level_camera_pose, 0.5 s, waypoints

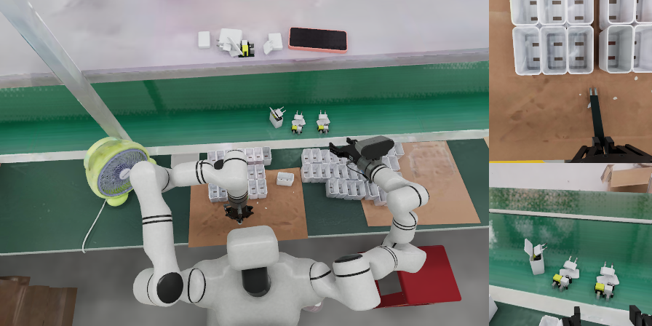R 326 885 478, -26 57 78, 95 2 30, 62. L -25 958 236, 0 99 -13, 100 1 8, 11. Camera 1038, -1 91 42, 100 1 0
R581721370474557578595502530062 L494740309500599487600501508011

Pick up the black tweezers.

L502722309501599487600500507000
